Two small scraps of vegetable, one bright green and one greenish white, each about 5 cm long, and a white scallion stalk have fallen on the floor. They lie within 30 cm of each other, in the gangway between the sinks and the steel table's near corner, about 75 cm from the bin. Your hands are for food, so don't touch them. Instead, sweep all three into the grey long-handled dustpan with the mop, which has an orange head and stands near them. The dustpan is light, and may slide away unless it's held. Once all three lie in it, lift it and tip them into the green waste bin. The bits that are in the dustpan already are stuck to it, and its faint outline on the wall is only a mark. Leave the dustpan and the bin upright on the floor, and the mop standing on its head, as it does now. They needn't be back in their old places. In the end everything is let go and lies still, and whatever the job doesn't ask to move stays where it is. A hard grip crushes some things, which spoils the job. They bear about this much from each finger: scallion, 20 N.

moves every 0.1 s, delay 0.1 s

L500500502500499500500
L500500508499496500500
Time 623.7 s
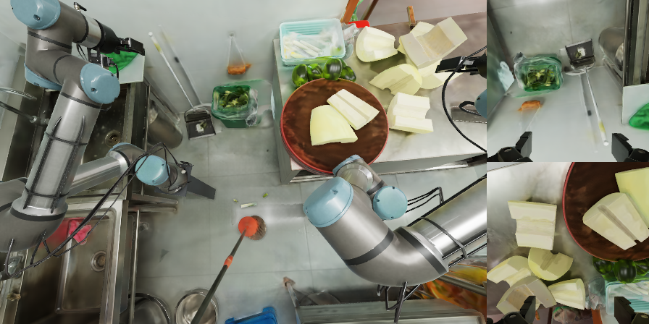C574 R642640355508586550401501513087 L390642391506588547401500512087

L499501518498491499500
L499501530496484498500
L498503543495478498500
L497506556494471497500
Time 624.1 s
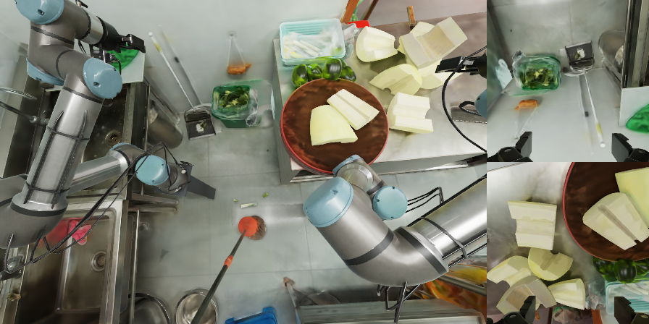C574 R642640355508586550401501513087 L390643394503589545400501505087

L495512568493465497500
L493518579493460498500
L491526588494456498500
L488535595494453499500
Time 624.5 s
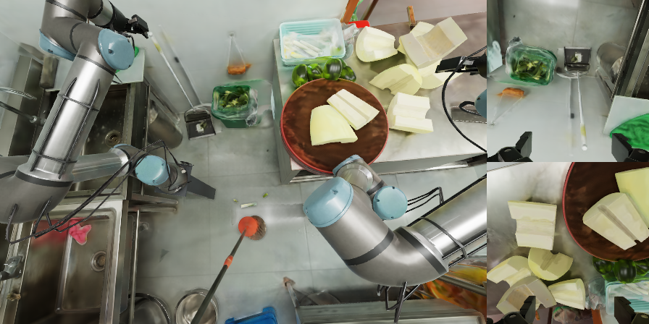C574 R642640355508586550401501513087 L389645410494592540403503478087

L485545599495451500500
L481554602497450500500
L477564602498449501500
L474572599499450503500
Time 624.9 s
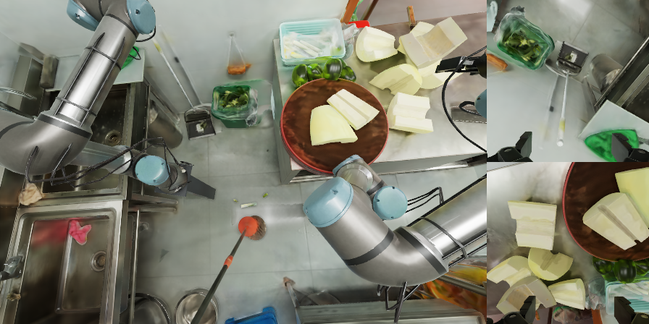C574 R642640355508586550401501513087 L385655433480593530419502441087

L471579595501451504500
L469583588501453505500
L468585580502456505500
L468584570503460505500
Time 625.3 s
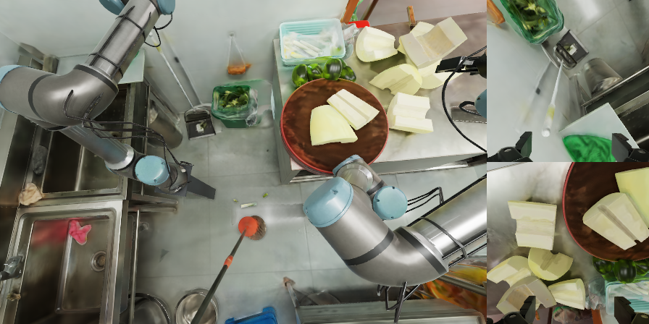C574 R642640355508586550401501513087 L379673456468593519449500414087

L470579560503464506500
L472571549503470505500
L477559538503476505500
L482544526502483504500
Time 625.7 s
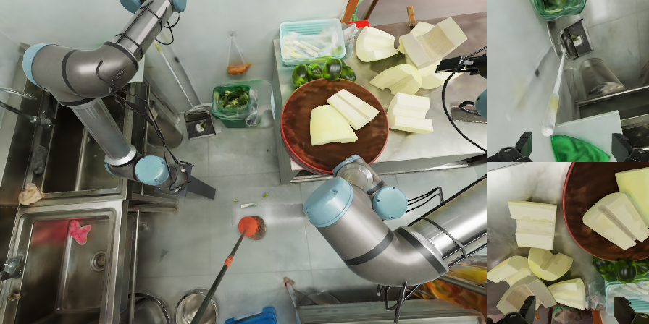C574 R642640355508586550401501513087 L371692471459591510478500402087

L488529517501489503500
L493517510501494502500
L496509505501497501500
L498504502
